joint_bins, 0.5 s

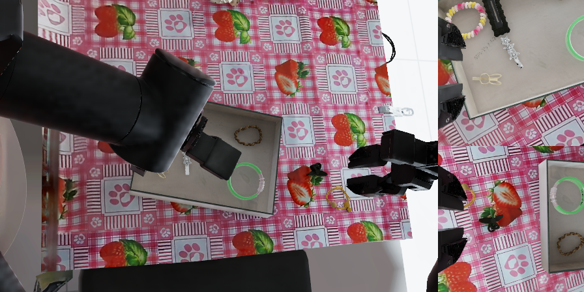R joints -71 -78 113 -125 -34 35 18, 262 -272 76, 7 30 -95, 97 -23 0, 23. L joints -93 31 -133 -118 25 46 -31, 322 141 76, 0 1 -100, -85 53 1, 32. Camera 154 212 858, 21 -25 -95, -8 -97 23

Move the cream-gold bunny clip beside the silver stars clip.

128 128 128 128 128 128 128 72 126 130 122 122 123 126 129 98
